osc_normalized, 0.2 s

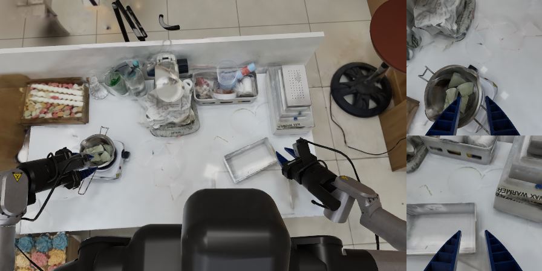R 353 -274 113, 66 36 -66, 42 -90 -8, 31. L 301 364 194, 36 -52 -78, -91 -38 -17, 31. Camera 56 23 1235, 31 -2 -95, -1 -100 1

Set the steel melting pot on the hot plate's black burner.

[0.000, 0.000, 0.000, 0.000, 0.000, 0.000, 0.37, -0.021, 0.032, 0.108, 0.000, 0.001, -0.001, 0.38]
